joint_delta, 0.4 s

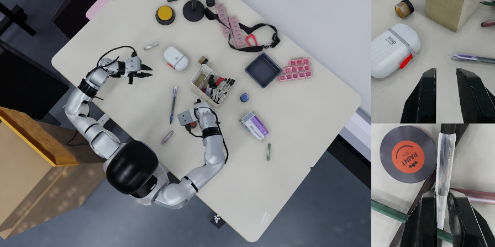R joints -86 -25 88 30 1 -9 71, 296 -23 23, -9 3 -100, 50 87 -2, 8. L joints -9 71 9 -1 -43 27 -57, 299 226 133, 55 -66 -51, -77 -64 1, 16. Camera 138 -98 1328, 8 8 -99, 63 -77 -1

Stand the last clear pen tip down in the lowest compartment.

R496500469556566425551492 L500500500500500500500499
